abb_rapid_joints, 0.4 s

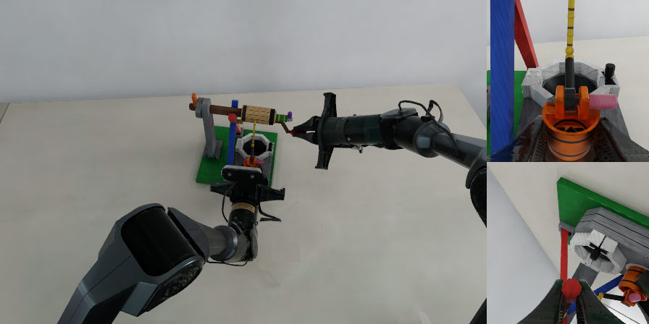R joints 6 115 -71 78 37 33, 466 -129 136, 49 63 -60, -85 18 -50, 11. L joints -47 135 -64 -51 -56 18, 417 -13 65, 95 -17 -28, -18 -98 -1, 36. Camera -2 27 714, 56 -3 -83, -5 -100 0
T_ROB_R: MoveAbsJ [5.9,114.9,-70.5,77.6,37.3,33.4], vmax, fine, tool0;
T_ROB_R: g_MoveTo 11.2;
T_ROB_L: MoveAbsJ [-47.2,134.5,-63.6,-50.7,-55.8,18.2], vmax, fine, tool0;
T_ROB_L: g_MoveTo 36.3;

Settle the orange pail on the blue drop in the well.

T_ROB_R: MoveAbsJ [6.1,114.8,-70.6,77.0,37.0,34.0], vmax, fine, tool0;
T_ROB_R: g_MoveTo 27.3;
T_ROB_L: MoveAbsJ [-47.2,134.5,-63.5,-50.7,-55.8,18.0], vmax, fine, tool0;
T_ROB_L: g_MoveTo 49.6;
